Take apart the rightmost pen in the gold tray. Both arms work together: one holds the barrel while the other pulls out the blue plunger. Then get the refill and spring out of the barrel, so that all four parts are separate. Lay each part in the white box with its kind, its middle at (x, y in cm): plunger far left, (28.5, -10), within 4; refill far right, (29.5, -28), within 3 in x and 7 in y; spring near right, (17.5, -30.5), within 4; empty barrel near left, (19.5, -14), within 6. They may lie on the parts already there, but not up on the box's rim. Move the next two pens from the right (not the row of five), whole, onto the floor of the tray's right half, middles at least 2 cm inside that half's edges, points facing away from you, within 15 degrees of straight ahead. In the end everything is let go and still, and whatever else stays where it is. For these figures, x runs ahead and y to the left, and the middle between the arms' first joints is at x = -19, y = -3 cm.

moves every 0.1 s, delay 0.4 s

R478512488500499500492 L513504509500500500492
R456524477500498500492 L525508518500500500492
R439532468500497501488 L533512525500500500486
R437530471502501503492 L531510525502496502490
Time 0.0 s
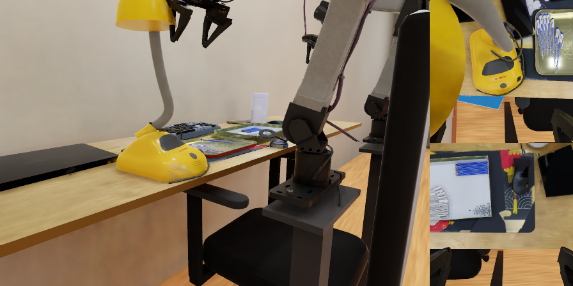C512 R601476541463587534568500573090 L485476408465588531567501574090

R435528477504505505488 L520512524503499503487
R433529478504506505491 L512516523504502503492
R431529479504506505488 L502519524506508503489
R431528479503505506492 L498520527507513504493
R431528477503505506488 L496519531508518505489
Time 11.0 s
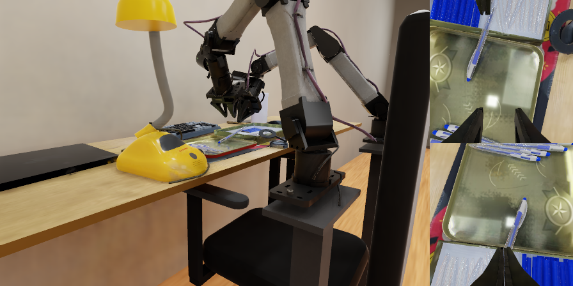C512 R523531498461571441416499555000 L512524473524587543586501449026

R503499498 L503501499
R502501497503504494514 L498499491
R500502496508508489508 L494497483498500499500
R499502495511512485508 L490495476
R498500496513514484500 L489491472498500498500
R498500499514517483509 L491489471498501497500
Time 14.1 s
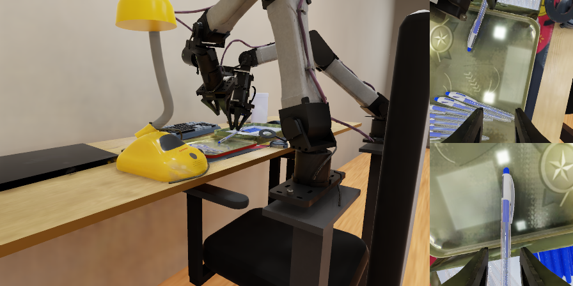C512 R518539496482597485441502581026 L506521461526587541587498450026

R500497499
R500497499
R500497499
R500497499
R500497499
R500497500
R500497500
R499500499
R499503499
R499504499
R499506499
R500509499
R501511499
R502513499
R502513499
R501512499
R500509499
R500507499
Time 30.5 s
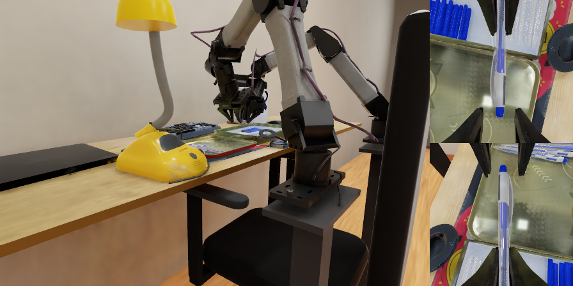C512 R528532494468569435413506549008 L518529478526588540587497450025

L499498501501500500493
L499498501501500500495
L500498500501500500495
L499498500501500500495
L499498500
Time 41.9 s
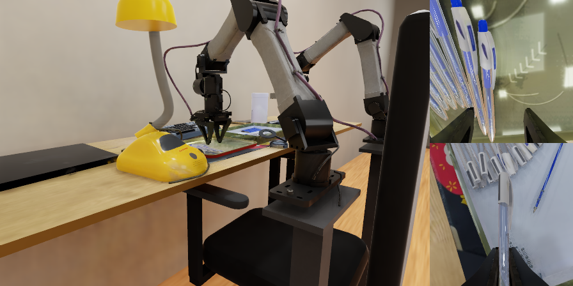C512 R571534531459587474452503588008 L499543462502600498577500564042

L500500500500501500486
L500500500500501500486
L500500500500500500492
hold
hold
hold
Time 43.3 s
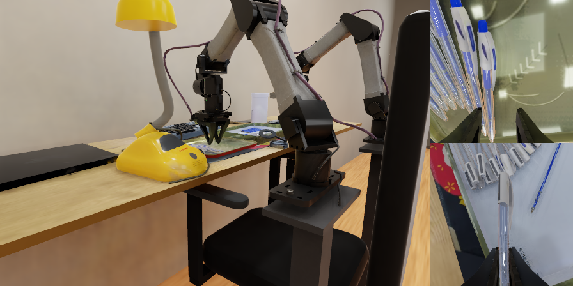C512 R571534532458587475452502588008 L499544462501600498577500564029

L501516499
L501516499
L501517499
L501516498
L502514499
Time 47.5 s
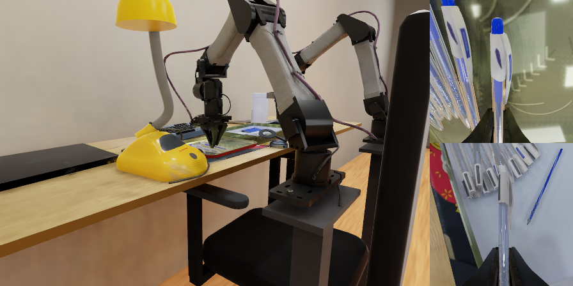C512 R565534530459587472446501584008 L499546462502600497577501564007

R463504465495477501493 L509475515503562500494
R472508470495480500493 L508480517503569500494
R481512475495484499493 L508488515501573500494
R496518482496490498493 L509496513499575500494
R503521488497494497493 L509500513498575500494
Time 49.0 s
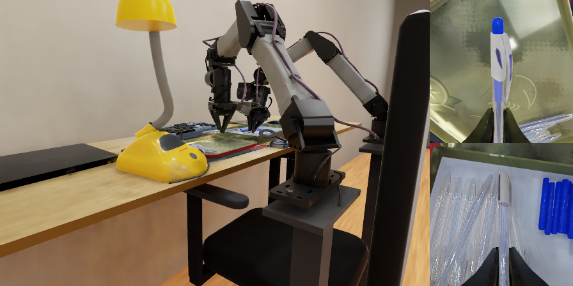C512 R536544513471582451414500550008 L505537477500600499528499404007

R507508494498499497506 L503512503501506499494
R507508494498499497500 L502511503501504499494
R506501494498499497500 L503510502500503499520
R506493494498499497500 L504508501500503499520
R507480495498499497500 L504493500500497499515
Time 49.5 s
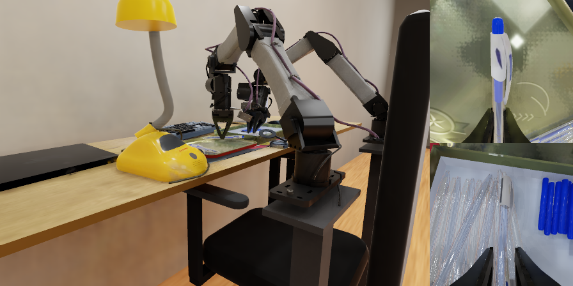C512 R536544513471582451414499550017 L506543478500600499504499400007

R506467498 L504479500500491499500
R507469504501507495500 L503475500500474499500
R510474509504515491500 L503473501500459499500
R513483515506524487505 L503481499500443499508
R515490522509530484505 L504487496499432498508
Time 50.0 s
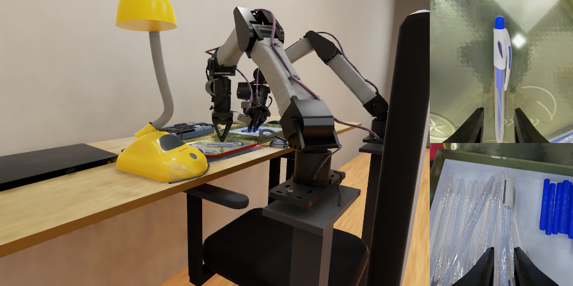C512 R536542513472582450414501550016 L505544478499600499504499400025

R516497526510533483506 L504491496499425498509
R515501530512535483500 L503491498500422499505
R514501532513535483505 L501491501501420499507
R514499534513536483500 L501491502502419500505
R514498535514536484506 L500492503505419502500
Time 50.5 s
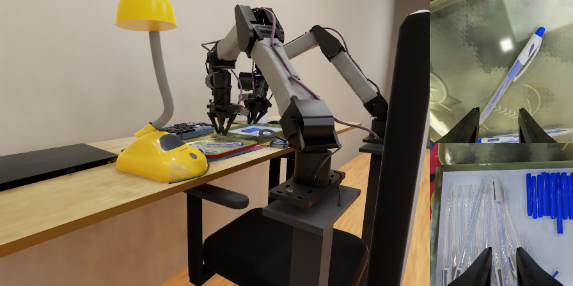C512 R537536516472587459425507566021 L505539478499600498557499418034

R513496535514537484500 L500493503508419504500
R512498532514534486500 L499493503510419507500
R512503529512531486500 L498486506513419510500
R512513521509522489500 L495480512516419513500
R511521516506514492500 L493479513516419513500
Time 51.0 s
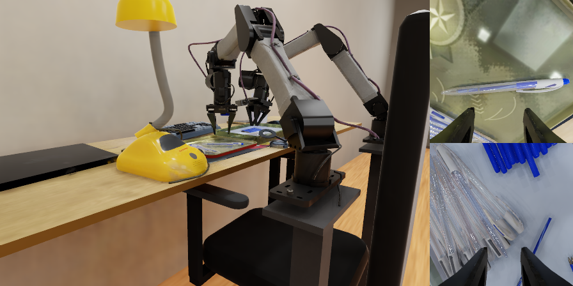C512 R541538525479596480459510591029 L506540477500600497600500500041

R510528510504507494500 L492484510515424513500
R509533507503504495500 L492489507513429512500
R508530507503503496500 L494497504510446509500
R506524507503503497500 L495504503507460506500
R505519507504502498500 L495508502505476504500
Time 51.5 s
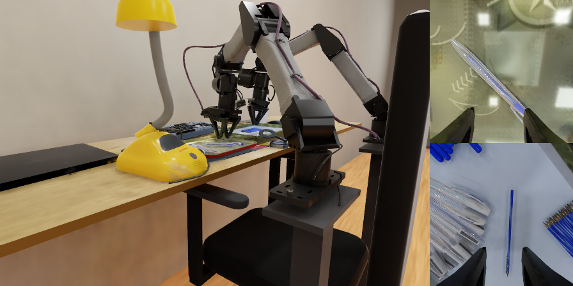C512 R542539532485599494486504599030 L507542477490599499557507582041

R505517507504502498500 L496510500502486503500
R506515506503502497500 L497513499500493503500
R507512505503502497500 L498513499500496502500
R507511505502502496500 L498510499
R508509505502502496500 L498506500
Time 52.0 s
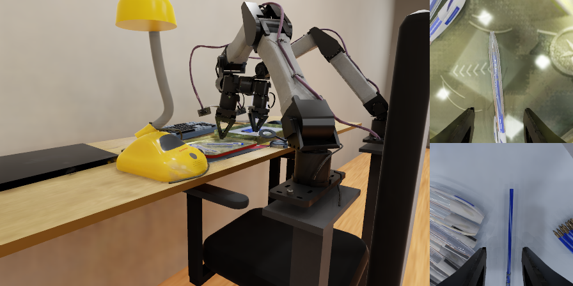C512 R543547532486599495488503599030 L506543479483598500503501600041

R508509504502501496500 L498503501
R507508505503501497500 L498503500
R506507505503501497500 L499503500
R507507505503502497500 L499503499
R508507505502501497500 L499503499
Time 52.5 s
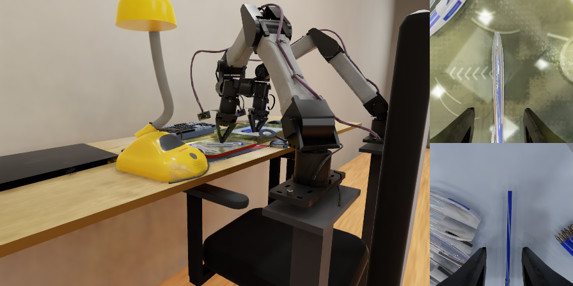C512 R543548532486599495488503599030 L506545479482598500499500600041

R508507505502501497500 L499503499
R508507504502501497500 L499503499
R508507504502501497500 L499503498
R508507504502501497500 L499503499
R508507504502501496500 L499503499
R508508504502501496500 L499503499
R507507504502501497500 L499502498
R506507504502501497500 L499502499
R506506504502501497500 L499502499
R506506504502501497500 L499502499
R506506504502501497500 L499502499
R506506504502501498500 L499502499
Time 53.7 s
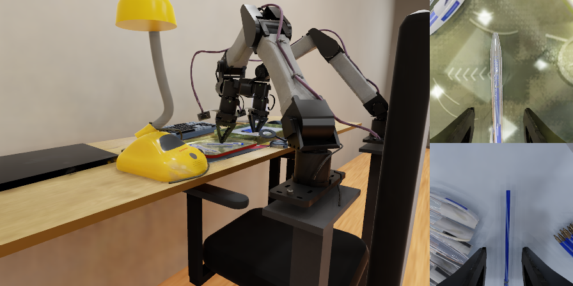C512 R543548533487599496488502599030 L506545479482598500499500600041

R505506503502501498500
R506506503501501498500
R505505503501501498500
R505505503501501497500
R505505503501501497500
R505505504502501498500
R504504504
R504504504
R505504503502501498500
R505504503501501498500
R505504503
R505504503 L500502500
R505504503 L500504500
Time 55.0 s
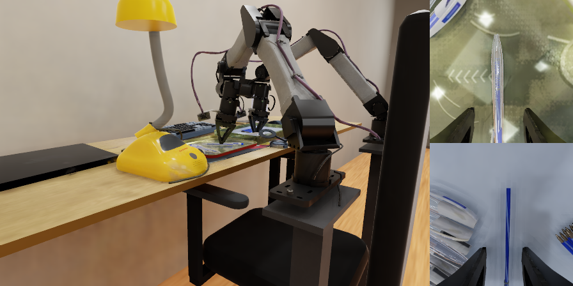C512 R543549533487599496488502599030 L505546479481598499499501600041

R505504503501501498500 L500506500
R505504503 L500507500
R505504502 L500506501
R504504502 L500506501
R504504502 L500504501
R504504502 L500504501
R504504502 L500500500
R505504502
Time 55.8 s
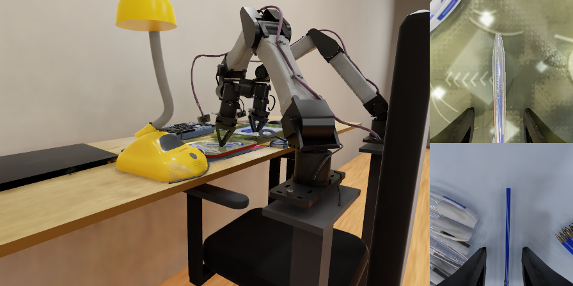C512 R543549533487599496488502599030 L505548478481598499499501600041

R504504502
R504504502
R504504502501501498470 L500500501500500500460
R504504502501501498470 L500500501500500500460
R504503499499501498489 L500500500500500500482
R504503496 L500500499500500500494
R504503496 L500500499500500500494
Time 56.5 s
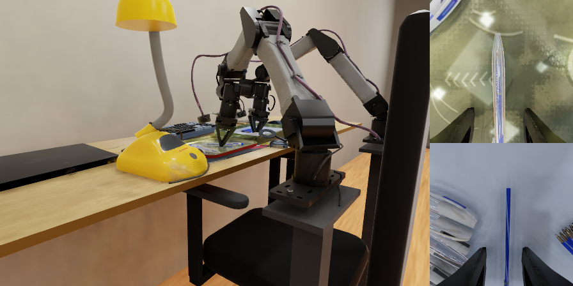C512 R543549533487599497488501599020 L505548478480598499499501600030

R504503496 L500500499500500500494
R502496495 L500489499
R501488494 L500478499
R507485496499500500500 L502474504500510500494
R511482499499500503500 L504470511500520500494
R521482504499500507500 L507472520501535500494
R528482508499500511500 L511476526501546500494
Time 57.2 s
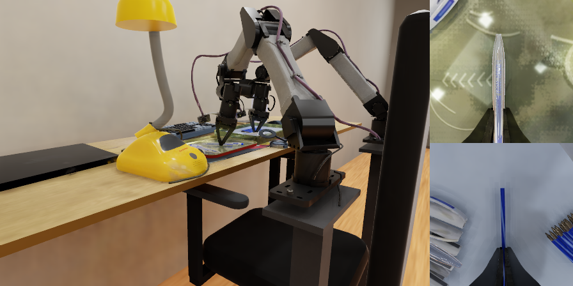C512 R543549534487599498490500599001 L505548479480598499499501600007

R518479508499499518500 L513483527501551499494
R503476505500498524500 L513486528502553499494
R488473502501496529500 L509497523503539499494
R482471501501495532500 L505506518503525499494
R481470502500496533500 L503509514503514499494
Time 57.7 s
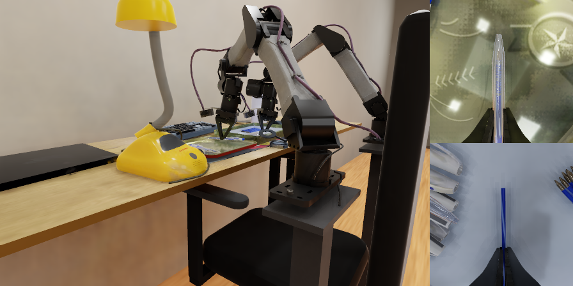C512 R555549535487599496494503600001 L507544482481598503529503596007

R481471502500496534500 L503512509502508499494
R482471502500496534500 L503511506502505499494
R482471502501496533500 L503508506502504499494
R481475501501495526500 L503504507503503499516
R480479501502495519500 L503501507503503499516
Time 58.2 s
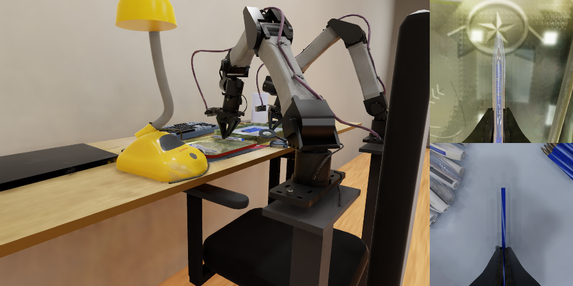C512 R560546536463593494495504600001 L509545487484598510561502579007

R480481500503495513500 L503499505502503499513
R483483499503495510500 L503498505502503499500
R486484499502496508500 L503498505502503499500
R487485498502496508500 L503498505502503499500
R484483497502496507500 L503483505502503498500
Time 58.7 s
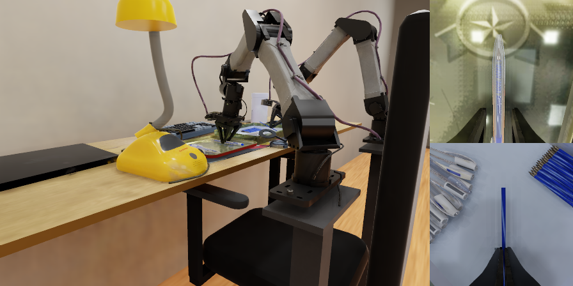C512 R559542536442581493495505600001 L509548487483598510562503578021

R480481497502496507500 L503468504502502498500
R476478497502496507500 L498457501501502498500
R473476498502497507500 L493450498501502498500
R471475498501497506500 L477459485498505495509
R472477498501497505500 L463468472495506492509
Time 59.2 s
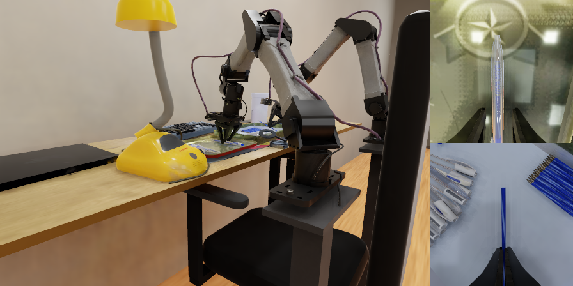C512 R558542537440580494495504600001 L509548487484598510563502578022

R478482498501498504500 L449475462493507490511
R484485498501498504500 L445479460493508490507
R488487498501498504500 L455488465493510490509
R488487500501498504500 L467499469493511489506
R488487500501498504500 L485514478494510491500
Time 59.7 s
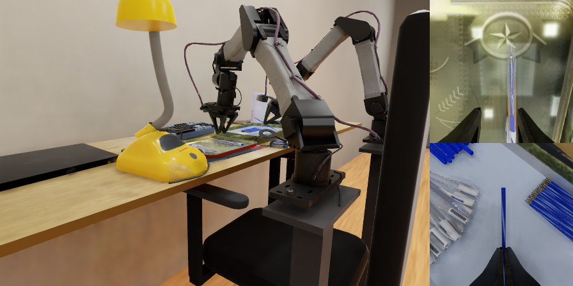C512 R553538537438578494493503600001 L503539484489599507566502575032

R488487500502498504500 L497521487496508493500
R487486500502498505500 L503518494499505495500
R487485501502498505500 L502516500501503497500
R487485501502498505500 L501509503502502498500
R487485501502498505500 L500504504502502499500
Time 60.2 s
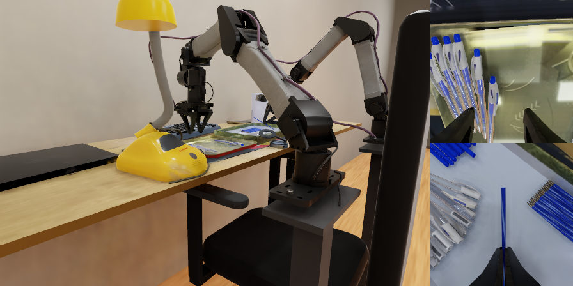C512 R552538536439579493493504600001 L484538472497600499570502571042

R487485501502498505500 L500500504
R487485501502498505500 L500499503
R488487500502498504500 L501499502
R491491498501499503500
R495494498 L500498502
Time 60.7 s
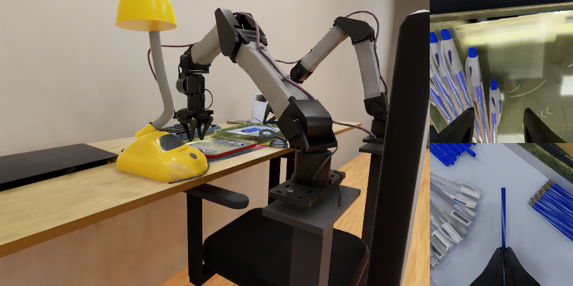C512 R552538536439579493493504600001 L484543471499600498572502569042

R497496499 L500498501
R497496500 L500498502
R497495500 L501498502
R497496500 L501498502
R497496500 L500498501
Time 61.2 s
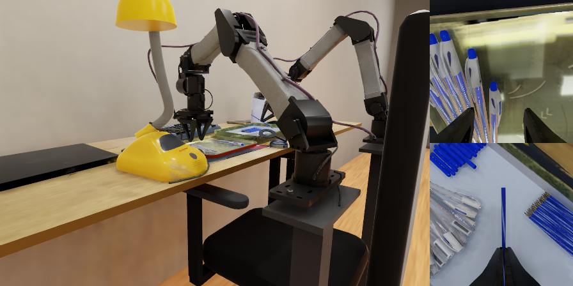C512 R550536536437577493492502600001 L484543471499600498572502569042

R497496500 L500498501
R497495500 L500498501
R497496500 L501498502
R498496500 L501498502
R497496500 L501498501
R497496500 L500498501
R497496500 L500498501
R497496500 L500498501
R498496500 L501498501
R498496500 L501498502
R498496500 L501498502
R498496500 L501498501
R498496500 L501498501
R498496500 L501498502501500499481
R498496499 L501498502501500499481
R498496500 L500498501501500499489
R498496500 L500498501
R498496500 L500498501
R498496500 L501498502
R498496500 L500501502
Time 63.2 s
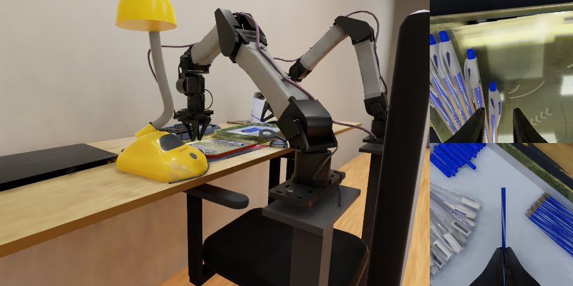C512 R550536536437577493492502600001 L484543471500600498573502569023

R499497500 L500504501
R499497500 L500507501500500500500
R499497499 L500507501
R499497499 L500508500
R499497499 L500508500
R499497499 L500508500
R499497499 L500508500
R499497500 L499509499
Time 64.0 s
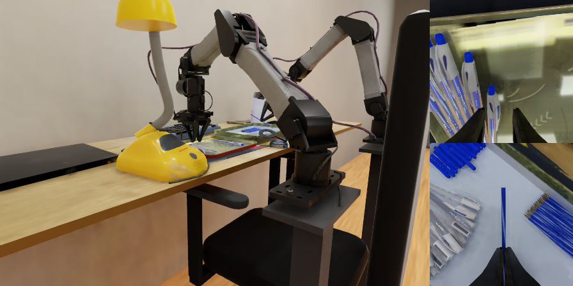C512 R550535536437577494492502600001 L484544472500600498573501569023

R499497500 L500509499
R500498500 L499508500
R500498500 L499508500
R500498500 L499506500
R500498500 L500504500
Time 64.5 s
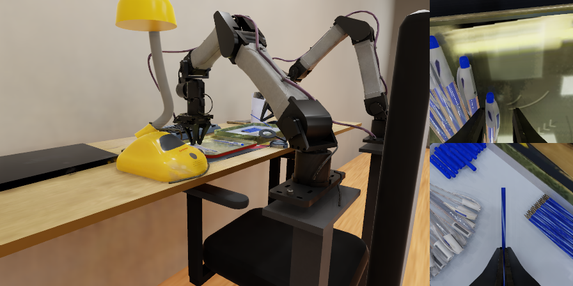C512 R549535536437577493492502600001 L484547472500600498573501569023

R500498500 L500504499
R500498500 L500504499
R500498500 L500504499
R500498500 L501504498
R500498500 L500504498
L500504498
L500500500
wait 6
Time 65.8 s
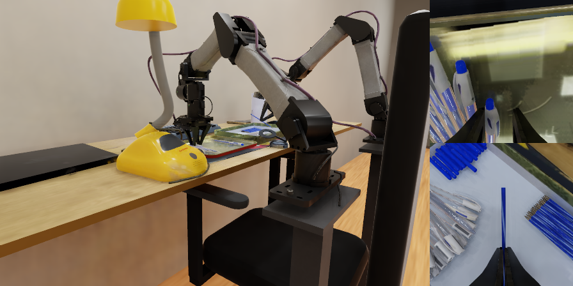C512 R549535536436577493492502600001 L484548472500600498573501569023

hold
hold
L500500500501500500478
L500500500501500500478
L500500500501500501491
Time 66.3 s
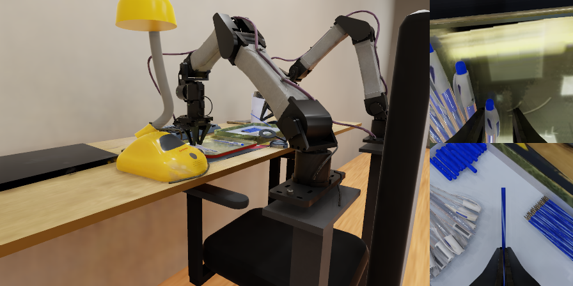C512 R549535536436577493492502600001 L484548472500600498573501569023

L500500500500500501491
L500500499500500501491
R498502506503492494500 L501490500
R496504512506484487500 L502479501501500500491
R495508517508478481500 L503470503
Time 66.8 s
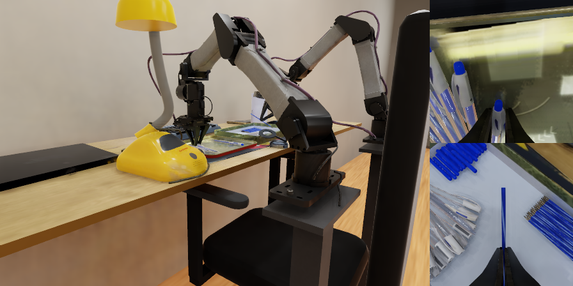C512 R549535536436577493492502600001 L484548472500600498573501569011

R503523514508475474500 L506464504501500499491
R514534509507474469500 L517469507500520499491
R519536507507473466500 L528477508498539499491
R520534506507473466500 L538487509497556499491
R521532504507472466500 L541490510497566499491
R523533502506474467500 L539491507499571499491
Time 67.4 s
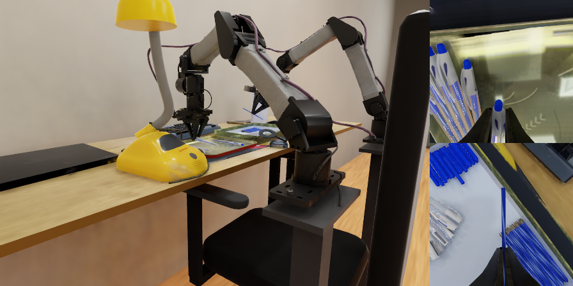C512 R541529544444582491472492596001 L484542474499600501574500568011

R525535502505476468500 L535491504500573500491
R527540498502483474500 L534492497500574500491
R528543496500489479500 L533488495502574500491
R527541493498494483500 L529480496506575500491
R521539494498496487500 L525476497509575500491
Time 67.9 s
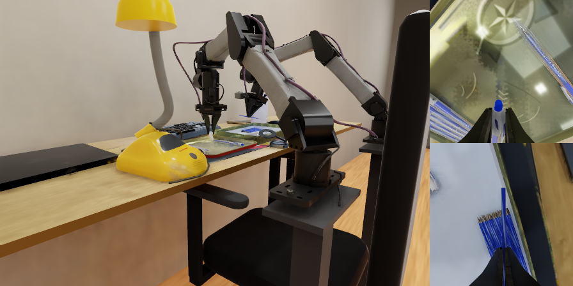C512 R538533552471595491443490581001 L498539479500600498600500506011

R518537494497498489500 L521479494509575500491
R516536495497498490500 L519484490508575500491
R514531496498498491518 L515491491507568500491
R513528496498498491518 L512494493507560500491
R514527496498499491513 L506499499507541500491
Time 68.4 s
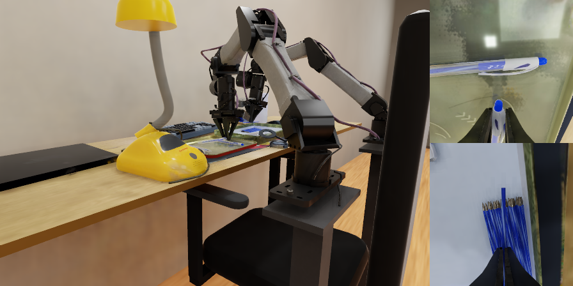C512 R541539552484598492434495575001 L510543474502600492567493426011

R514525496498499491500 L503502502507525501491
R515511495497499491500 L501500505507513501491
R516495494497499491500 L501498505506507501491
R518482489497501491500 L502497504506505500491
R518473486497503492500 L502500504505503500491
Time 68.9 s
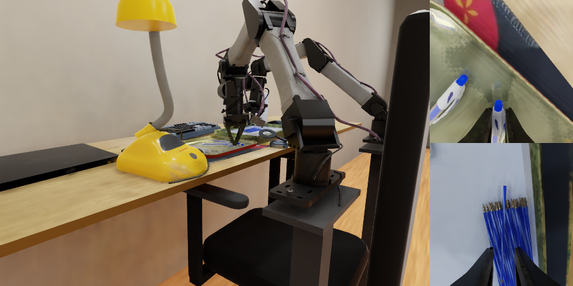C512 R541541552484598492433495574018 L516547469501600493503493400011

R523470473496514495500 L503500503504502500517
R522461464496525499500 L503499503504502499517
R521456456496533503500 L503487503504496500513
R513457457497538507500 L503475503504489499500
R510465458496540508500 L500472503504472500500
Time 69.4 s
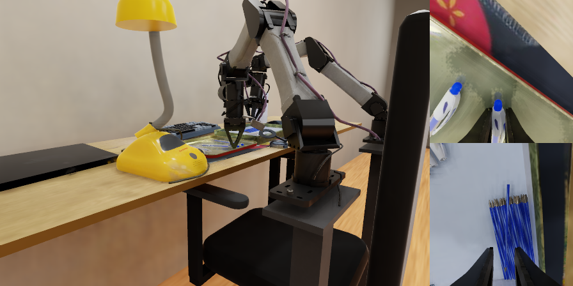C512 R543536551485598491435497576018 L515548469499600495495495400012

R509470459495542507500 L497468504504458500500
R509471461495543507500 L494471502504442500508
R510470463495544507500 L493476499503431499508
R512470465496545507500 L490480497502423499509
R513470467496546506500 L487481498502419499505
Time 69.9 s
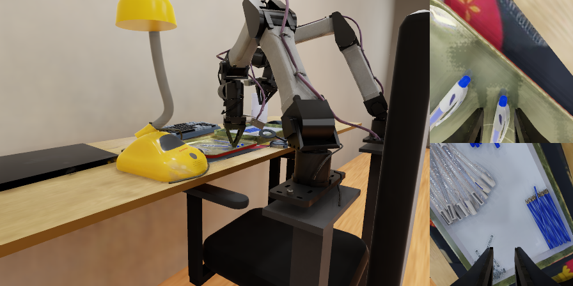C512 R550516533475597496468496595018 L515547470499600496508497400026

R510484482498535503500 L487483499503418500507
R507499497499524499500 L489487499503418499505
R507512508500515496500 L490491497505417500500
R506516510501510494500 L488491499508417502500
R505514509502506495500 L487492500510417505500
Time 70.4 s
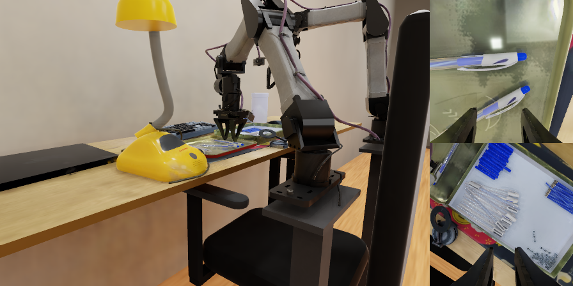C512 R552500514461592505513500599018 L511543471499600498578500437038

R504513509502505495500 L485491500512417507500
R504513508502504495500 L482486503514417510500
R504513508502503495500 L480481506516417512500
R504512508502503495500 L480482506515422512500
R504513508502502495500 L483486504514428511500
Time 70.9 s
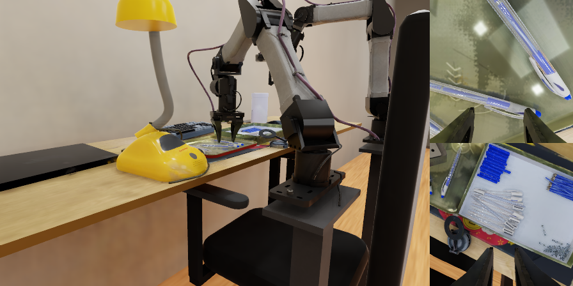C512 R552498512460591508527503596018 L509545470498600498596503529042

R504513508502502495500 L487494502511444509500
R504512508502503495500 L491501501508459507500
R504513508502503495500 L494505500505475505500
R504513508502502495500 L497508498502485503500
R504513508502502495500 L498511496500492502500
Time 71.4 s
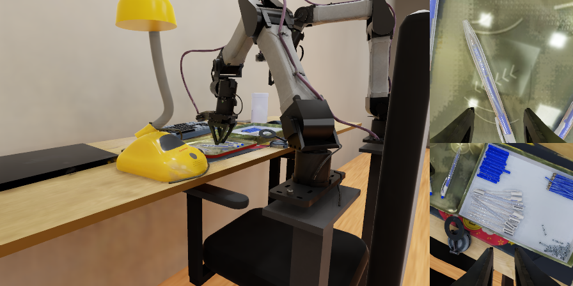C512 R552498512460591508527503596018 L504546471486599500535505594042

R504513508503502495500 L499511496500495502500
R504512508503502495500 L499507496500497502500
R504513508502502495500 L499503496500498503500
R504512508502502495500 L499503495
R504512508502502495500 L499503495
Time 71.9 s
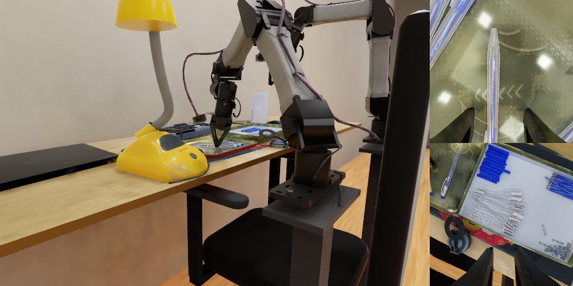C512 R552498512460591508528503596018 L502548472482598501509500600042

R504513508502502495500 L499503495
R504512508502502495500 L499503495
R504512508502502495500 L499503495
R504512508502502495500 L499503495
R504512508502502495500 L499503495
